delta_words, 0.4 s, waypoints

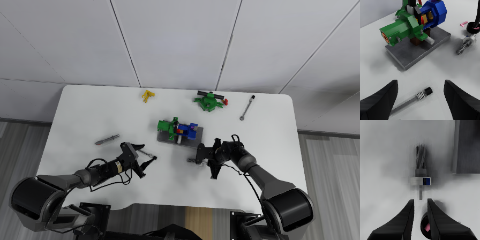R 121 897 178, -22 98 2, 17 2 99, 18. L -147 871 205, 67 56 48, 58 0 -81, 70. Camera 958, -1 92 38, 100 1 0

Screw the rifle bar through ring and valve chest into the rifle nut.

R left 7 down 39 away 2 tipnear 1 cw 1 tipleft 1 close 1 L tipaway 0 open 1
